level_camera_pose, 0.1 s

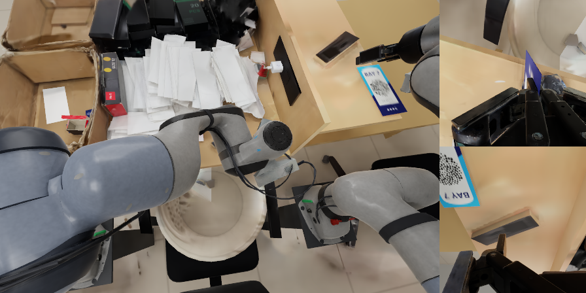R 449 457 431, -6 87 48, -99 2 -15, 88. L 166 764 238, 5 99 16, -90 11 -41, 2. Camera 852, 4 94 34, 100 -5 0
R612614358494587548401502485088 L541691309505599516410511459002

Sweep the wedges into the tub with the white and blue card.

L540690312498599515421508439000
